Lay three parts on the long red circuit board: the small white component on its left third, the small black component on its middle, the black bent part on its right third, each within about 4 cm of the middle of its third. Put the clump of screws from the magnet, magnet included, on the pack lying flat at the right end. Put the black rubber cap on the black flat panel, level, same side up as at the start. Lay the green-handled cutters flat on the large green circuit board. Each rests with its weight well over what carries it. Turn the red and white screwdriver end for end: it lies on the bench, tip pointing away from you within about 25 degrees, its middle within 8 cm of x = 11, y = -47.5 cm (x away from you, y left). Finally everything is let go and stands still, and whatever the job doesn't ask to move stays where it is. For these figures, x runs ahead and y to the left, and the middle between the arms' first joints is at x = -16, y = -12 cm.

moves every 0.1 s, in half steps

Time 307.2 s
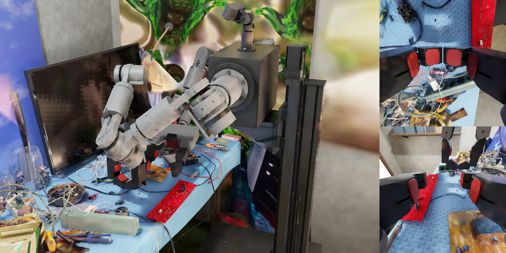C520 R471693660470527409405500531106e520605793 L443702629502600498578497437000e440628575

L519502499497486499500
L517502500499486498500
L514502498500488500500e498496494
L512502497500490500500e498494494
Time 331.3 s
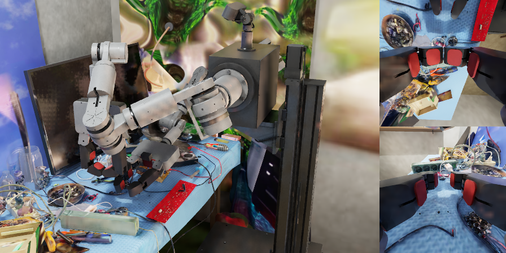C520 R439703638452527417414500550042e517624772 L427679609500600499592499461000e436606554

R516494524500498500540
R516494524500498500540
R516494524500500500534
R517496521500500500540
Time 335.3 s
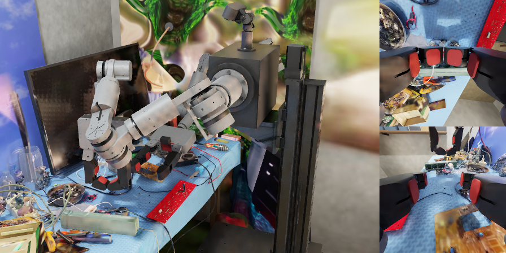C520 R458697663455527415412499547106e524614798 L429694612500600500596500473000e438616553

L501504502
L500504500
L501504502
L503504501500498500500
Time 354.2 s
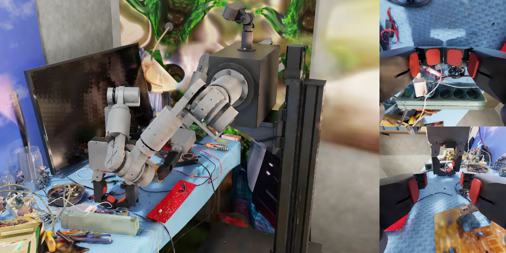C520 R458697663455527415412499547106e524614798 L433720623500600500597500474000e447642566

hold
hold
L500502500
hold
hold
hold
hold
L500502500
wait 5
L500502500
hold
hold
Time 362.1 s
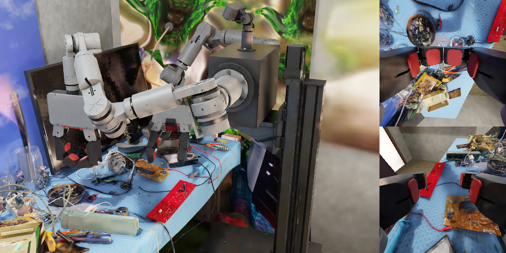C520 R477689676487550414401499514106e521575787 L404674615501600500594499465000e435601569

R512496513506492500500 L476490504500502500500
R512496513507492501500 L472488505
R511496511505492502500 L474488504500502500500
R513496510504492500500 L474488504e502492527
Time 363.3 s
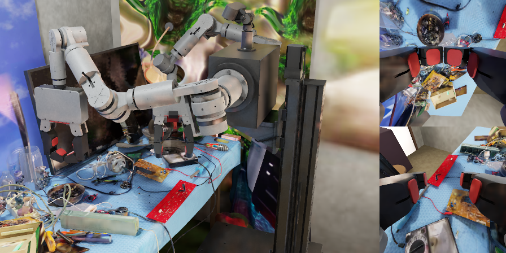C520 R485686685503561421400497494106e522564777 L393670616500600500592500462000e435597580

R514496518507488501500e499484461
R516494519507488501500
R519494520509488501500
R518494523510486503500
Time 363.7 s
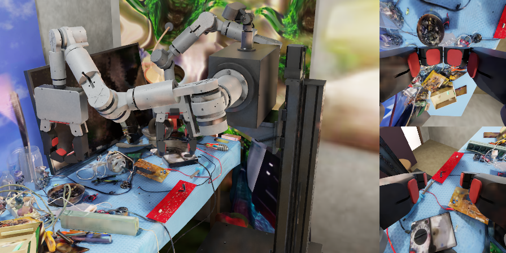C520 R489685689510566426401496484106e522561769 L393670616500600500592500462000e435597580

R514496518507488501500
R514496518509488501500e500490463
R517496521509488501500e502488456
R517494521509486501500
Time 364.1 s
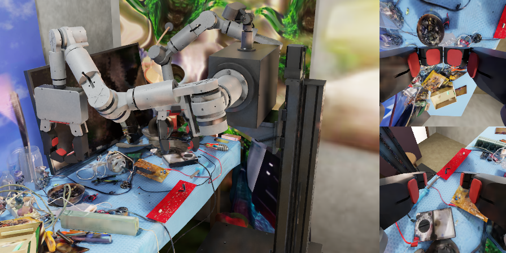C520 R492684694516571431403497474106e522559763 L393670616500600500592500462000e435597580

R518494518509486501500
R516496517507488501500
R515496520507490501500
R515496522510488503500
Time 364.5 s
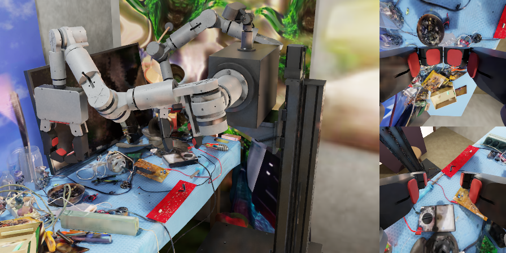C520 R495683698521575437406498466106e523557759 L393670616500600500592500462000e435597580

R515494522510486503500e505492465
R516496524509486501500e503496464 Le501508508
R515496520507488501500 Le501508508
R514496518505490502500
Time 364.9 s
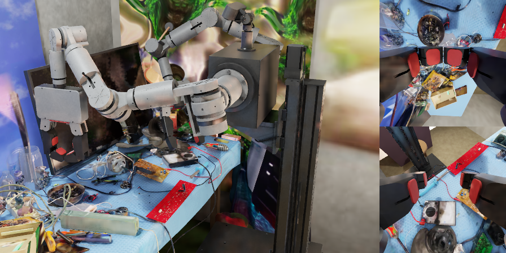C520 R498682702525579444410499457106e524556754 L393669617500600500592500461000e436598581

R514496523504490505500
R515498526504490505500
R515498526506490504500
R512498525506490504500e509490479
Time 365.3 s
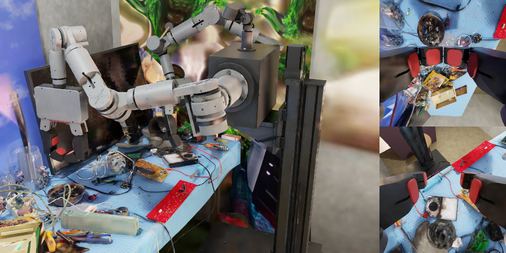C520 R501682708527582449413498451106e525553753 L393669617500600500592500461000e436598581

R514496524504490505500e510490477
R510498513502492504500
R508498514503492503500
R511498521504492505500
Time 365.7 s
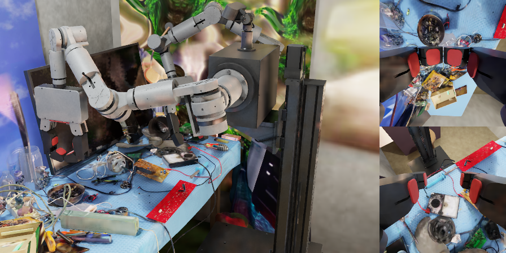C520 R503681711528583452416496445106e527552750 L393669617500600500592500461000e436598581

R512498525504490505500
R512498525504490505500
R513498527504490505500
R513498527504490505500
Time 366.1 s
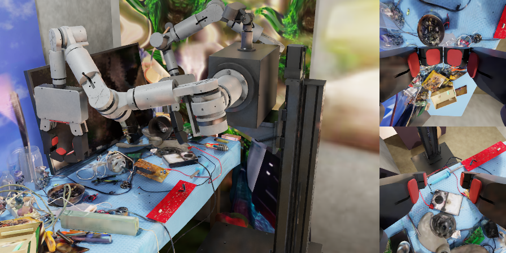C520 R506681716528585456420495440106e529549749 L393669617500600500592500461000e436598581

R509498516503492503500e506496483
R509498516503492503500e507496480
R514498523503492503500
R512498525504490505500
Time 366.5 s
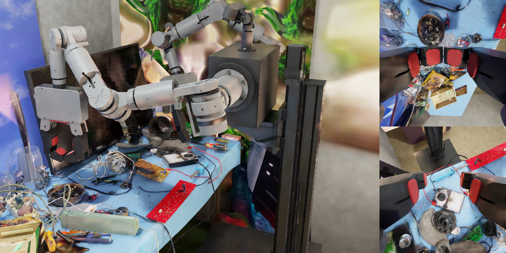C520 R509680721529587461425495434106e531547746 L393669617500600500592500461000e436598581

R512498525506490504500
R512498525506490504500
R512498525504490505500
R508498519503492503500
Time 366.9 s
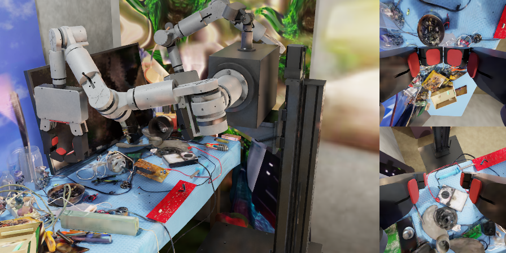C520 R512680725529590466430495429106e534545744 L393669617500600500592500461000e436598581

R507498517503494503500
R511500521504492505500
R512498525504490505500
R512498525504488505500
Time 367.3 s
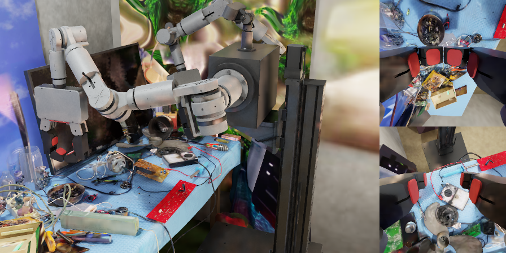C520 R514680730528591470435495424106e536543742 L393669617500600500592500461000e436598581

R512498525504490505500e513494479
R512498525504490505500e514494477
R509498516503494503500
R509498516503492503500
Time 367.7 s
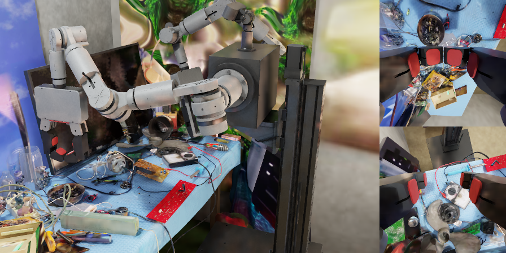C520 R516680735527593475440496420106e539541739 L393669617500600500592500461000e436598581

R511498521504490505500
R512500525504490505500
R512500525504490505500
R512498525504490505500
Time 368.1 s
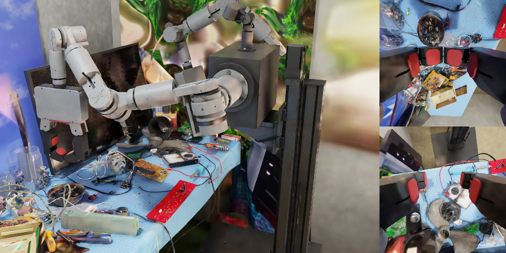C520 R519679739526594479446496416106e542539737 L393669617500600500592500461000e436598581

R512498525504490505500
R507498517503494503500
R507502517503494503500
R511504521504490505500
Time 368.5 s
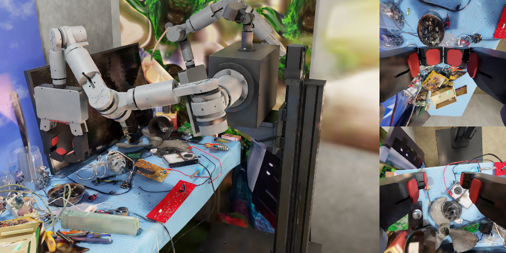C520 R521679744524596483451497413106e545537735 L393669617500600500592500461000e436598581

R512504525504488505500
R511506526506490504500
R512506525507490506500e518496480
R512506523505490507500
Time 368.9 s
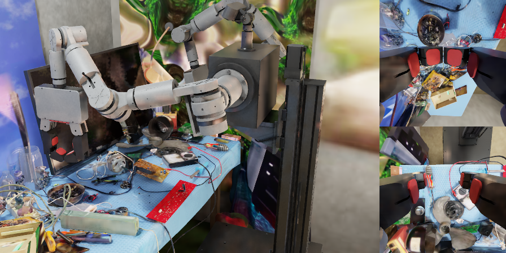C520 R524681748522597488458499409106e548536732 L393669617500600500592500461000e436598581

R511508521503492507500
R509514522503494507500
R509516522504494509500
R508516520504494509500
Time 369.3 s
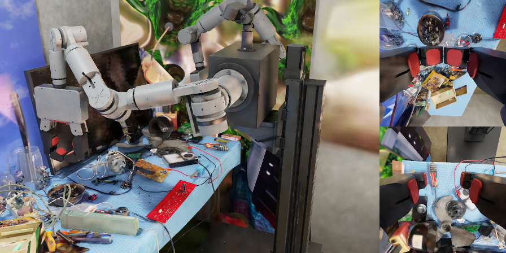C520 R527684754517598493464499407106e553534731 L393669617500600500592500461000e436598581

R510514520504494509500
R510514520504494509500
R508512519501494508500
R506512515500496506500
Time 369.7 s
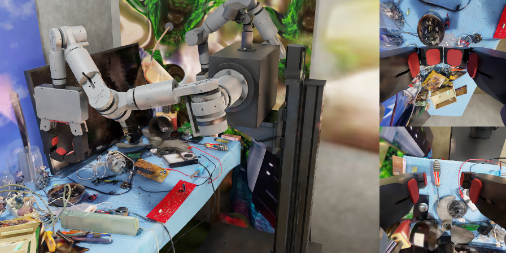C520 R528686757512599495467499405106e556532730 L393669617500600500592500461000e436598581

R505512511502496506500
R505512511502496506500
R505510511502498506500
R504508509502498506500
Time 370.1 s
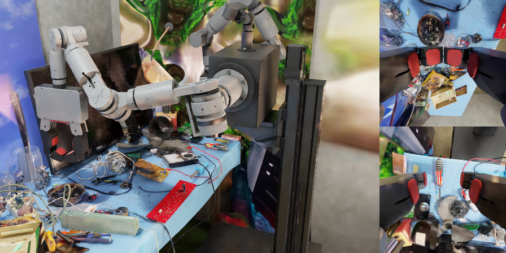C520 R530689760508600497469499405106e558531730 L393669617500600500592500461000e436598581

R503508507
R503508507502498504500
R502506506
R502506506501498502500
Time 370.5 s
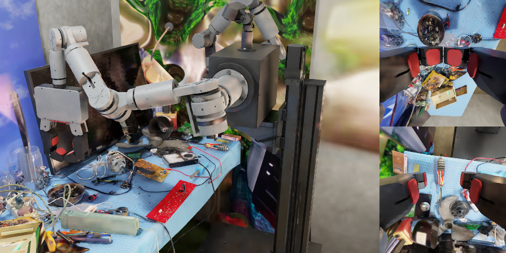C520 R530690761505600498471499404106e559531730 L393669617500600500592500461000e436598581

R500506506502496504500
R502506504
R502504504
R502504504501500502500
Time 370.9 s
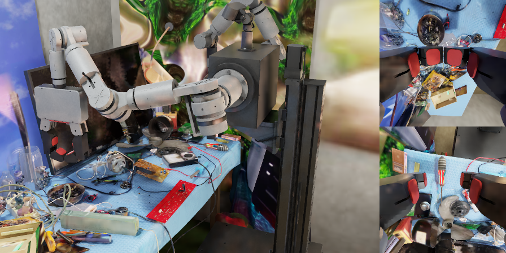C520 R531691762503600499472500404106e560530731 L393669617500600500592500461000e436598581

R502504504
R503504503499498503500
R502504504
R502504504e500502494
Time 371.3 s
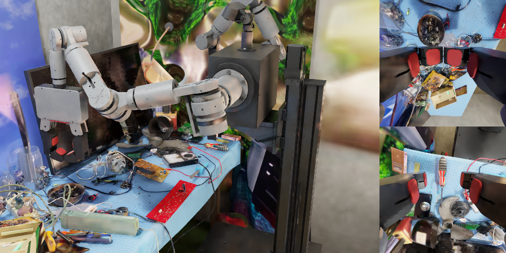C520 R531692763502600498473499404106e560530732 L393669617500600500592500461000e436598581

R501502502501500502500e500504489
R499502503
R502504504501498502500
R502504504
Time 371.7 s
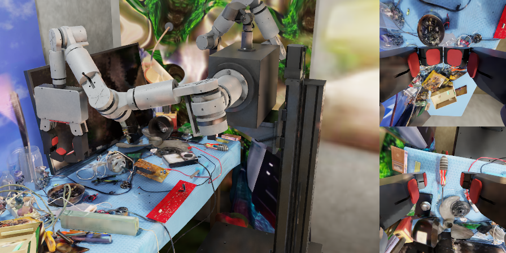C520 R531693764501600499474499403106e560530731 L393669617500600500592500461000e436598581

R502502504
R501502502501498502500
R501504502
hold
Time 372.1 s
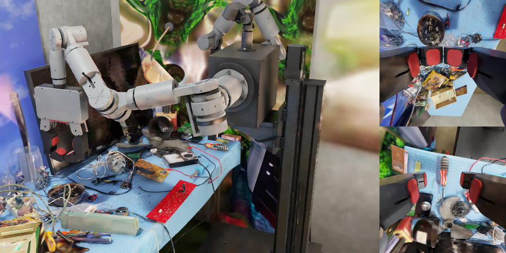C520 R532693764500600499475499403106e560530732 L393669617500600500592500461000e436598581

hold
hold
hold
R500510500
R498522501500502500500
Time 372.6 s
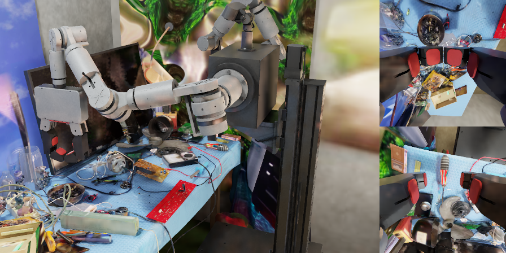C520 R531694764500600499475499403106e559530732 L393669617500600500592500461000e436598581

R496528502
R498528501500504500500
R498524501
R498522501
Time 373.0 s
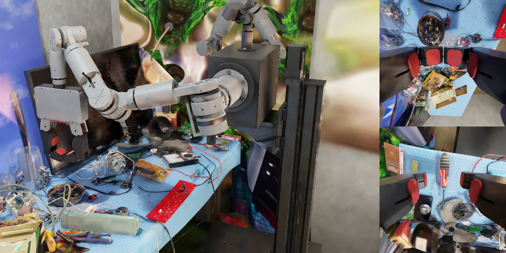C520 R531700765500600499473499404106e553532735 L393669617500600500592500461000e436598581

R498516501
R500514500
R500514500500502500500
R500516500
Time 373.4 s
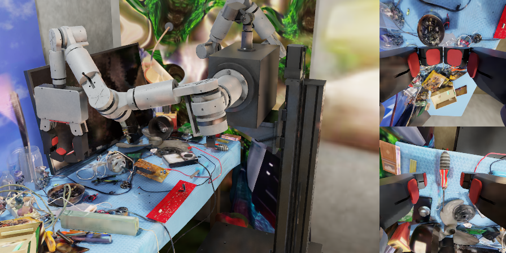C520 R531703765500600499472499404106e550533737 L393669617500600500592500461000e436598581

R498514501
R498512501
R500512500
R500508500
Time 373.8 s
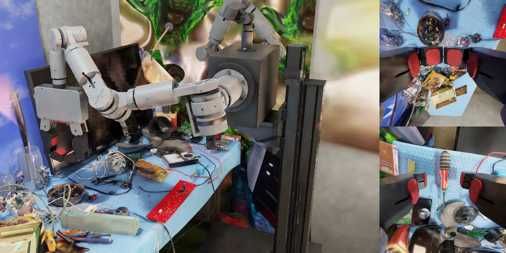C520 R531706765500600499472499404106e548534739 L393669617500600500592500461000e436598581

R500508500
R500508500
R500508500
R500508500
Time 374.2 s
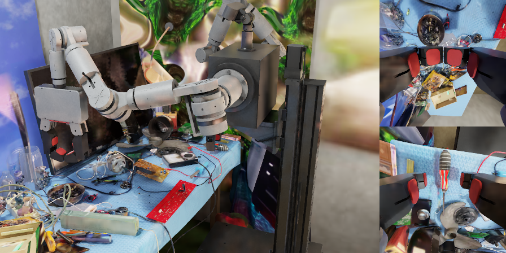C520 R531708765500600499472499404106e546535740 L393669617500600500592500461000e436598581

R498506501
R500506500
R500504500
R500504500
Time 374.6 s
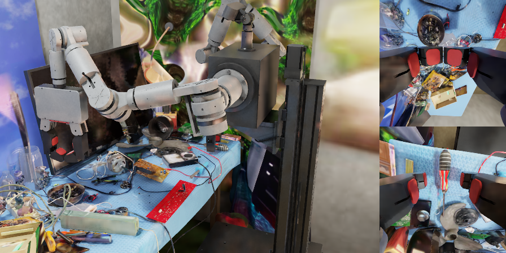C520 R531709765500600499472499404106e545536740 L393669617500600500592500461000e436598581

R500504500
R500504500
R499506498
R500506500
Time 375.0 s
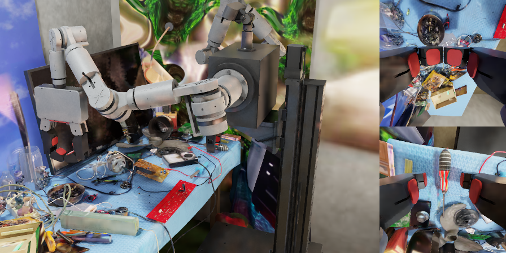C520 R531710765500600499472499404106e544536741 L393669617500600500592500461000e436598581

R500504500
R498504501
R500504500
R500504500
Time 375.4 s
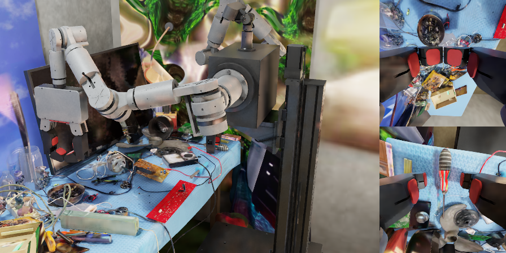C520 R531710765500600499472499404106e543537742 L393669617500600500592500461000e436598581

hold
hold
hold
hold
R500500500500502500460
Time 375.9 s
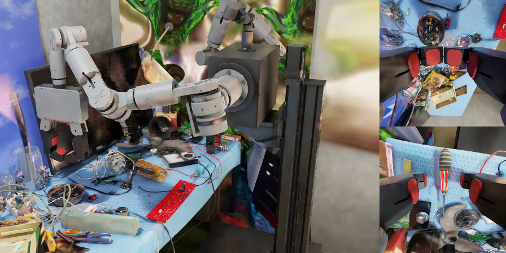C520 R531711765500600499472499404076e543537742 L393669617500600500592500461000e436598581

R500500500500502500460
R500500500500500500460
R500500500500500500460
R500500500500500500480
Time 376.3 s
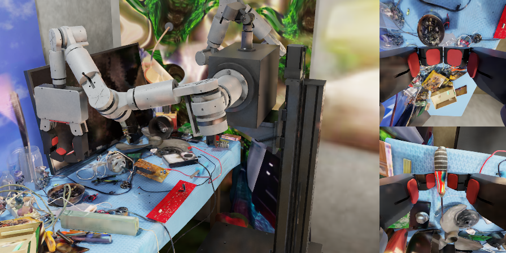C520 R531711764500600499471499404011e543537742 L393669617500600500592500461000e436598581

hold
hold
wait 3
R500502500
hold
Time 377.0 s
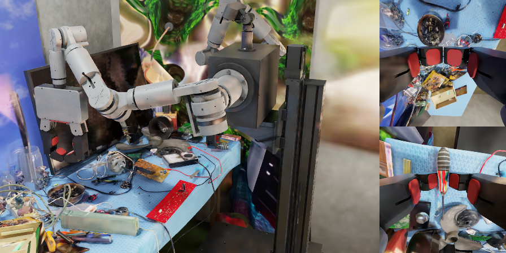C520 R531711764500600499471499404010e543537742 L393669617500600500592500461000e436598581

R500504500
R500504500
hold
hold
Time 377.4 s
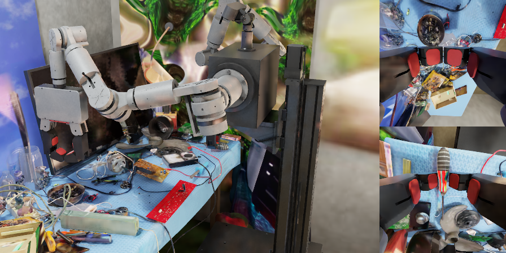C520 R531712765500600499471499404009e543537742 L393669617500600500592500461000e436598581

R500498500
R500494500
R500488500
R500484500
R500478500
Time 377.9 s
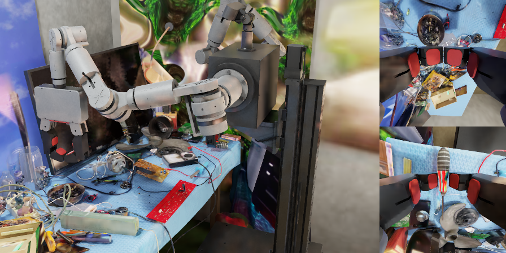C520 R530709764499600499471499404009e545536741 L393669617500600500592500461000e436598581

R498474501
R500484500
R500482500
R500476500
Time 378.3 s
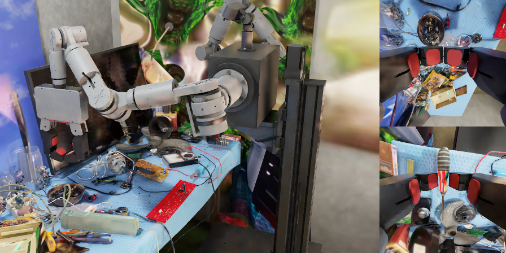C520 R530705764499600499471499404009e548534738 L393669617500600500592500461000e436598581

R500472500
R500472500
R500482500
R500482500
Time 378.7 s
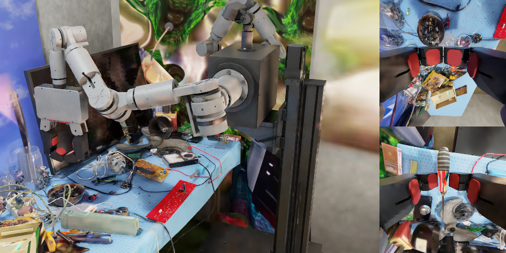C520 R531700764500600499471499404009e554532735 L393669617500600500592500461000e436598581

R501476497499500498497
R501472497
R499470498499500498497
R499472498498500496497
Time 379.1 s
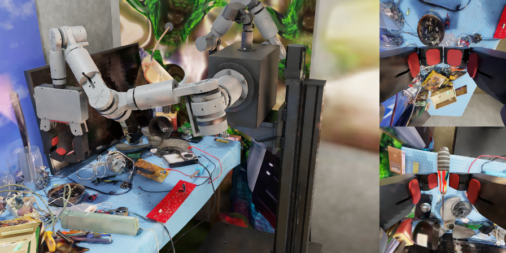C520 R531695763501600498471498404009e557531733 L393669617500600500592500461000e436598581

R501472497
R504472498501500497497
R500484500
R500496500
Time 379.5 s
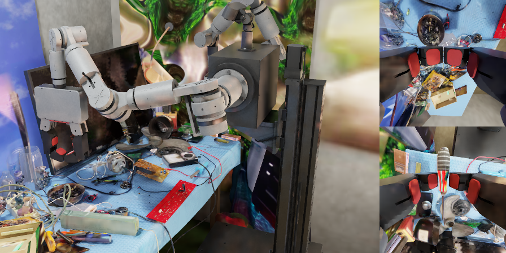C520 R531690763503600498471499404009e560530730 L393669617500600500592500461000e436598581

hold
hold
R498488496498502496497
R496478491497502493497
R494474490497502493497
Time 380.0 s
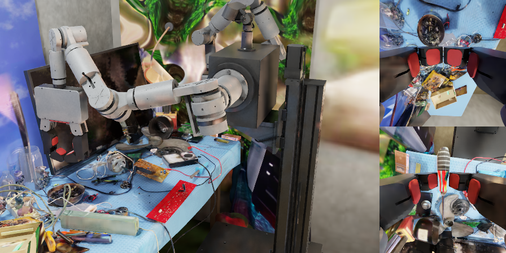C520 R530687762505600497471499404009e560530730 L393669617500600500592500461000e436598581

R496474491497502493497
R498474490497502493497
R497474488497502493497
R496480491500502494497
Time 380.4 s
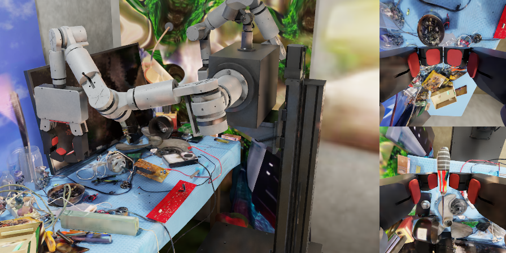C520 R529681760511599495469498405009e559531730 L393669617500600500592500461000e436598581

R495482489500502494497
R494482485497504493497
R492480481494506491497
R494480481496506491497
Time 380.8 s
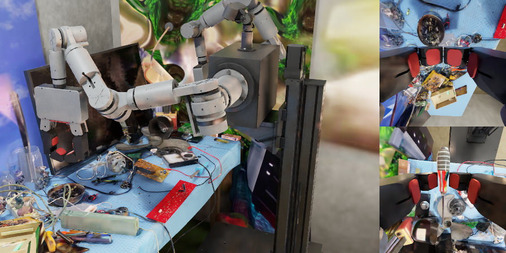C520 R527677757516598493466498406009e556532731 L393669617500600500592500461000e436598581

R495480483497506493497
R494482485497504493497
R492486481497506493497
R491488478497508493497
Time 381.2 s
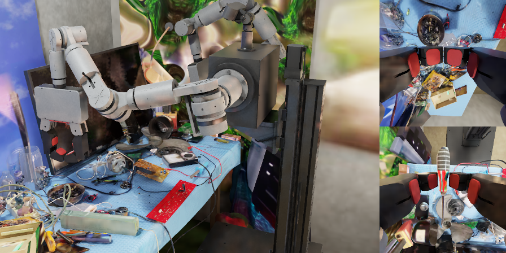C520 R526674753521597490462498408009e553533732 L393669617500600500592500461000e436598581

R491488478495508493497
R491488478494510491497
R490486476496510491497
R495490483498506494497e484512498
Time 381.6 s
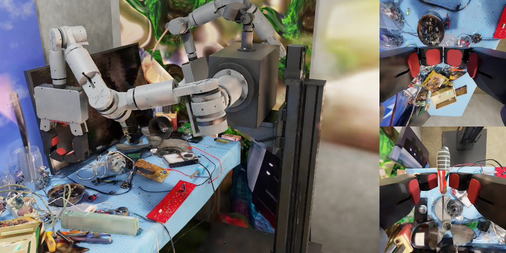C520 R523671749525596485456498410009e548535734 L393669617500600500592500461000e436598581

R495492483496506495497
R491492478495508493497
R490490476497508493497
R490490476497508493497
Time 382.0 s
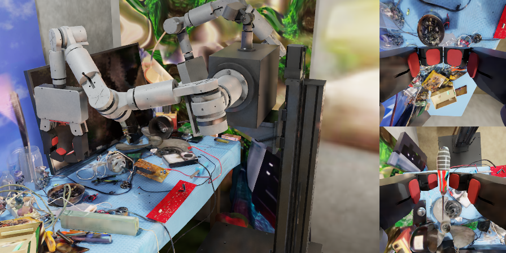C520 R522669745529594482451498413008e545538735 L393669617500600500592500461000e436598581

R490490476497508493497
R492492481498506494497
R492492481496506495497
R489492479495508493497
